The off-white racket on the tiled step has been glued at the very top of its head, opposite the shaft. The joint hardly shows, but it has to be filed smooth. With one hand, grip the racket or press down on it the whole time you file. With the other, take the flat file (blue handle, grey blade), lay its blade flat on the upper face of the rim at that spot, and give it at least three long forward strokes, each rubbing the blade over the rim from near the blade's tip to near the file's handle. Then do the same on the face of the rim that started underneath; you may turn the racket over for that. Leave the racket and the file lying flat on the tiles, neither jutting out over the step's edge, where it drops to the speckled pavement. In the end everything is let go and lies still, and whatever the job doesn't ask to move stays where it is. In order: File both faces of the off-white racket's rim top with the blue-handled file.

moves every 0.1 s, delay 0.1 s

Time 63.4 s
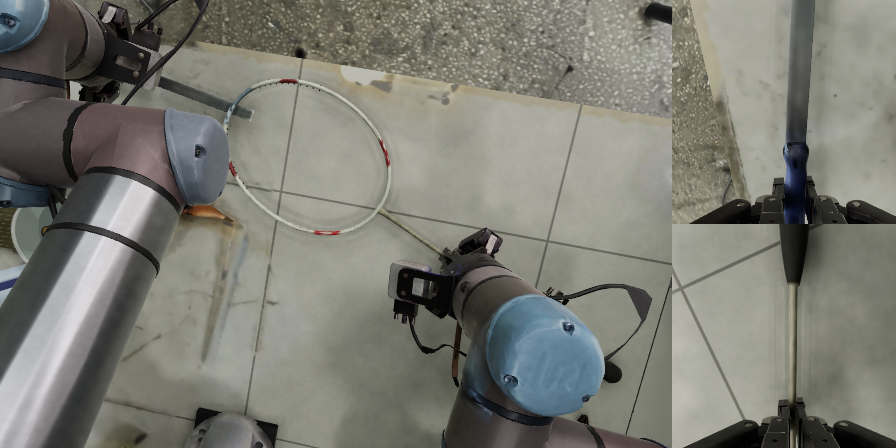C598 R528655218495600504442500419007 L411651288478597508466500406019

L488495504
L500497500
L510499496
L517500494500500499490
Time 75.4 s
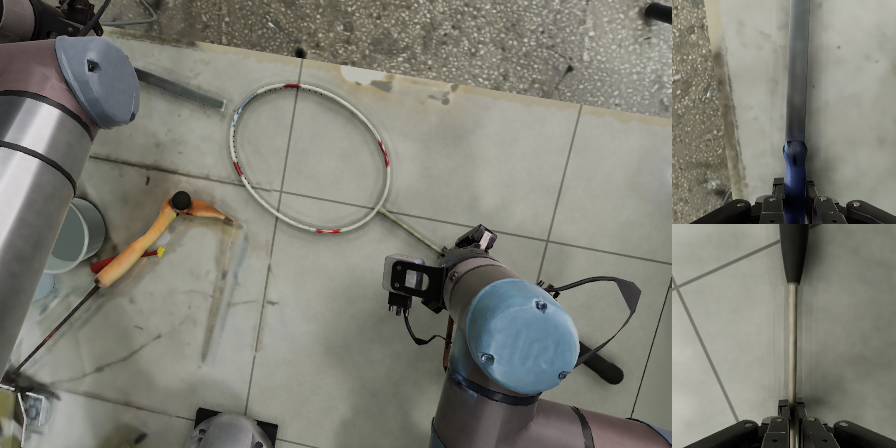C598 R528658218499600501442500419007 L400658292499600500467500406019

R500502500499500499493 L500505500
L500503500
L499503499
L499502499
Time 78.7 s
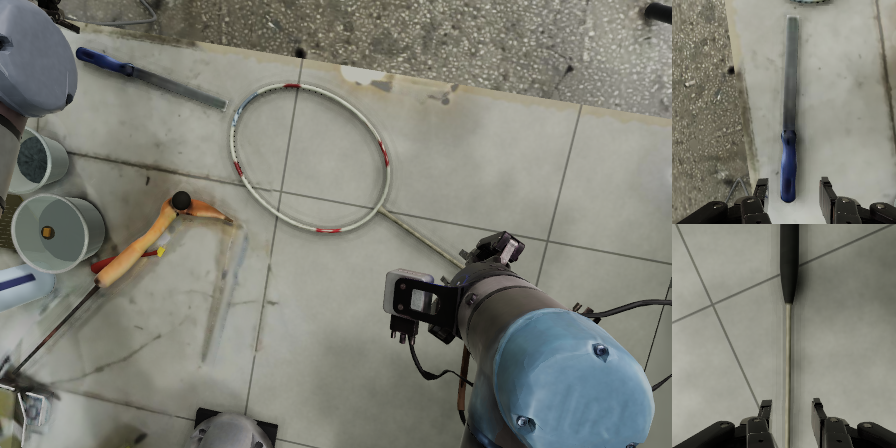C598 R528636218500600500442499419035 L400636291499600500467500406045

hold
hold
L500502500
L500502500
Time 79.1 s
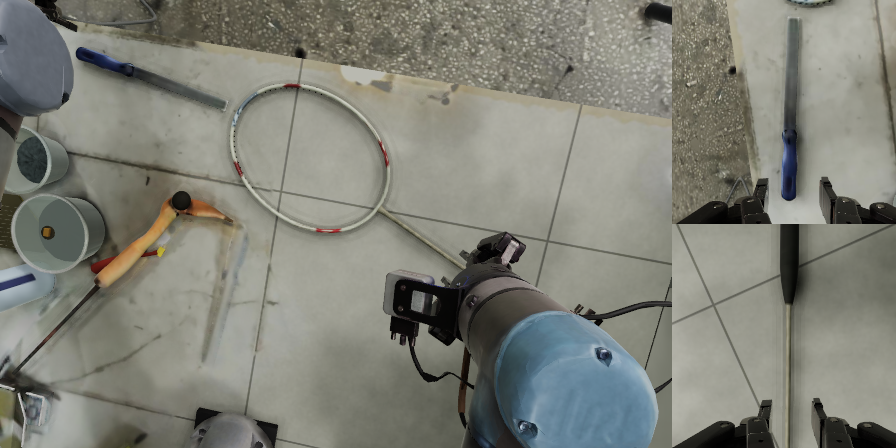C598 R528636218500600500442500419035 L400636292499600500467500406045

L500502500
L500502499
L500502499
L500502499
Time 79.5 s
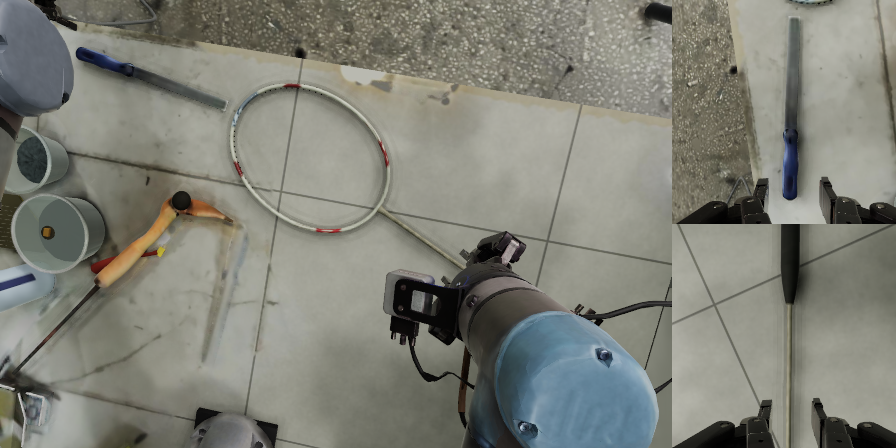C598 R528636218500600500442500419035 L400636292499600501467500406045

hold
hold
hold
hold
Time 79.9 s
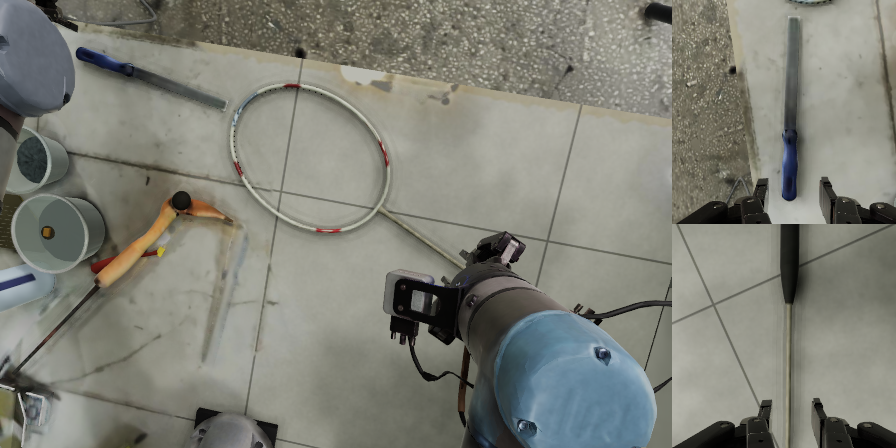C598 R528636218500600500442500419035 L400636292499600501467500406045

hold
hold
hold
hold
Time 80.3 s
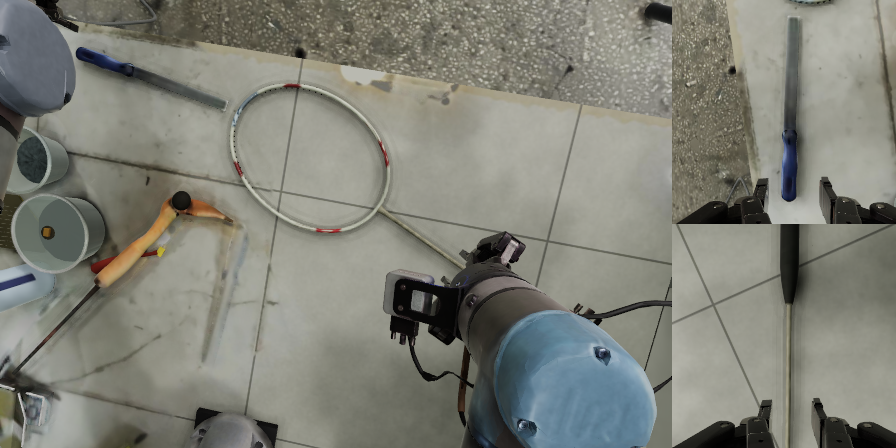C598 R528636218500600500442500419035 L400636292499600500467500406045

done
